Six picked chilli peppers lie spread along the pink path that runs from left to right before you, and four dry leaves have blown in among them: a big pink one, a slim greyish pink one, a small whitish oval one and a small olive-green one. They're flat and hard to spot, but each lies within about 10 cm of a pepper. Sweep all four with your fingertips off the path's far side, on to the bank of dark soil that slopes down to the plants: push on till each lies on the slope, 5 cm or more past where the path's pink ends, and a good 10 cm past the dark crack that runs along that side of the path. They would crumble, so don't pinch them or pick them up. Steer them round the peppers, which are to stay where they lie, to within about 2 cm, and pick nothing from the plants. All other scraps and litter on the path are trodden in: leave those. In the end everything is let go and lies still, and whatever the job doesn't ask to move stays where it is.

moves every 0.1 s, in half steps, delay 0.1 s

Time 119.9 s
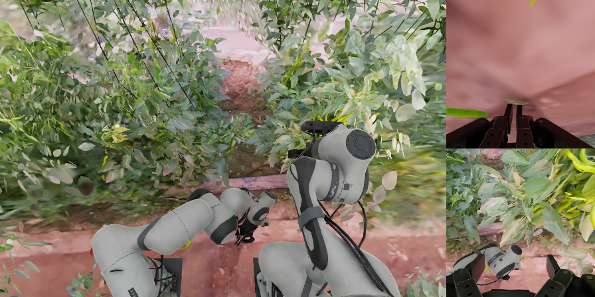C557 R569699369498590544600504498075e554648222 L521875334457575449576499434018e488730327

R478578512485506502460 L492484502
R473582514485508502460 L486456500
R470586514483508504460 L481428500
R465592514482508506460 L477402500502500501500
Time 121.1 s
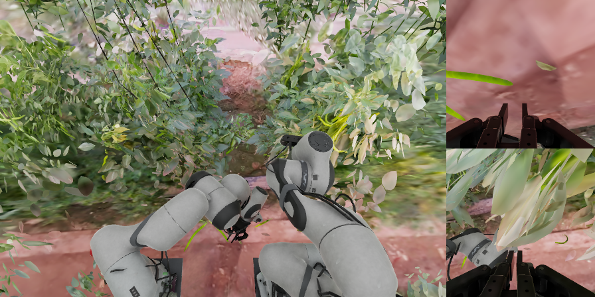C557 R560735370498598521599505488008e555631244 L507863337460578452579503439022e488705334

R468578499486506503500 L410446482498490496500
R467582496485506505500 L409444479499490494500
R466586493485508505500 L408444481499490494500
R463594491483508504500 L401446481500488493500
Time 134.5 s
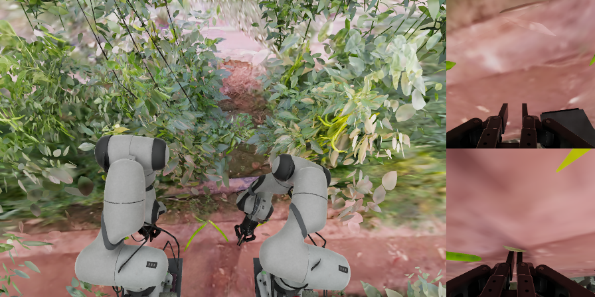C557 R523875335462569439585500448008e570714362 L406843333491591460598500479022e427673358

R531504541506482494500
R531504541506478494500
R532504539508474495500
R532504539508472495500
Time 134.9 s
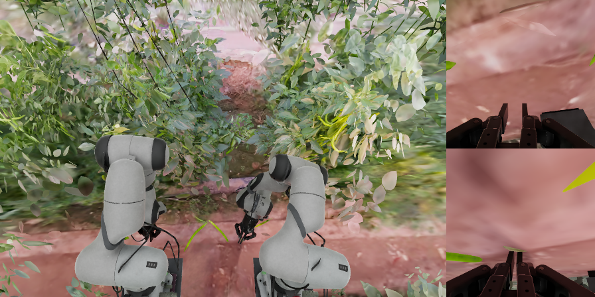C557 R524875337467569435589500455008e566714363 L406843333491591460598500479022e427673358

R534504540509472494500
R534504540509470494500
R533504542508470495500
R533504542508470495500
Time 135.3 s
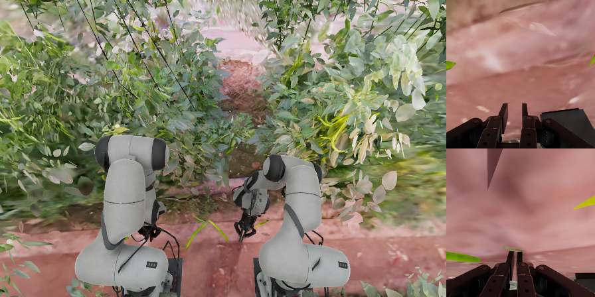C557 R525875339475569432594501466008e561714363 L406843333491591460598500479022e427673358

R533504542508468495500
R531504541508466495500
R531504541508466495500
R528504541507466497500
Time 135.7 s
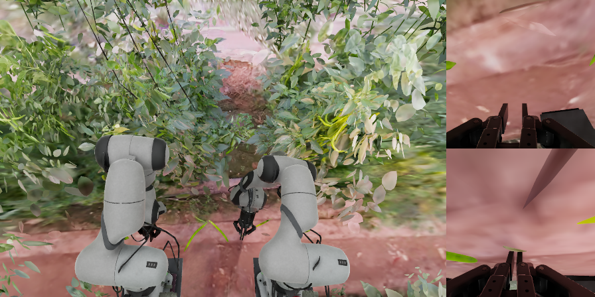C557 R527875342485569430598501480008e556713364 L406843333491591460598500479022e427673358

R528504541507466497500
R527504540507466497500
R523504538507468497500
R522504537505468496500
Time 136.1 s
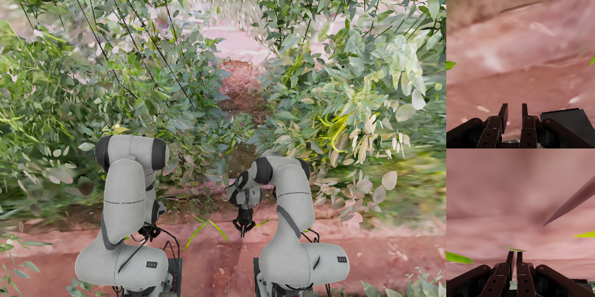C557 R528875346496570429600501495008e550714363 L406843333491591460598500479022e427673358

R520504536504470498500
R518504535504470498500
R518504532504474498500
R516504531504480498500
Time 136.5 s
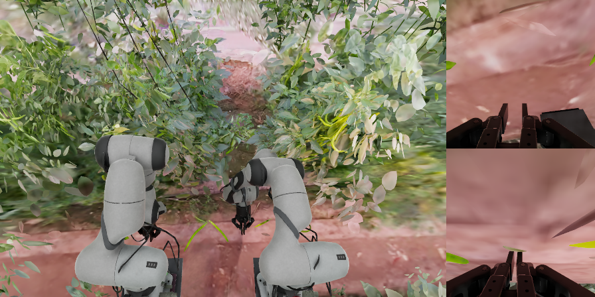C557 R529875349506571430600500509008e545714363 L406843333491591460598500479022e427673358

R513504532504486498500
R513504532503490499500
R512504533503494499500
R512504533e494508499
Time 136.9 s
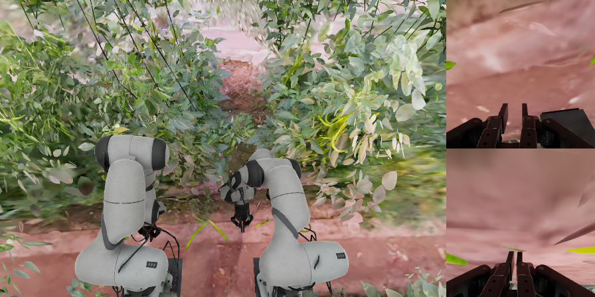C557 R529875352509571430599501513008e543715362 L406843333491591460598500479022e427673358

R510504532e492508497
R509504531
R506504532
R504504531
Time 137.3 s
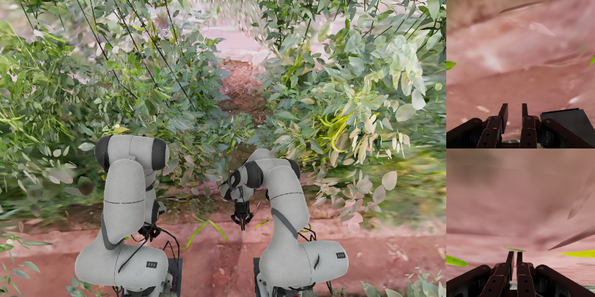C557 R529875356510571430599500515008e543716362 L406843333491591460598500479022e427673358

R504504531
R503504533
R503504533
R503504533
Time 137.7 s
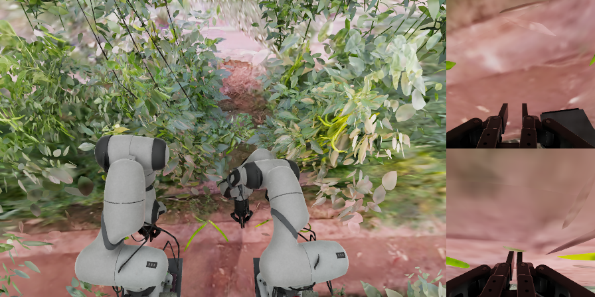C557 R529875359510571430599500515008e542717362 L406843333491591460598500479022e427673358

R502504532
R503504530
R504504528
R504504528
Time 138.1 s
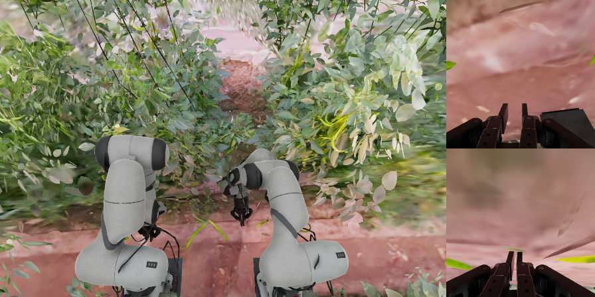C557 R529875362510571430599500515008e542718362 L406843333491591460598500479022e427673358

R503504530
R503504525
R503504521
R505504515
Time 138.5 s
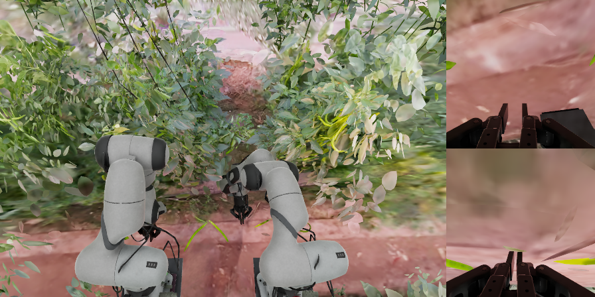C557 R528874364510571430599500515008e542719362 L406843333491591460598500479022e427673358

R504504512
R504504512
R504504512
R505504510
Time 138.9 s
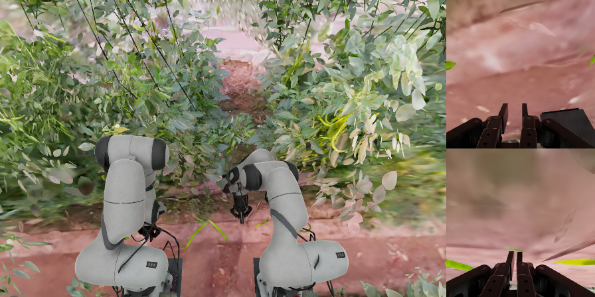C557 R528874365510571430599500515008e542719361 L406843333491591460598500479022e427673358

R505504508
R504504505
R503504502
R503504502
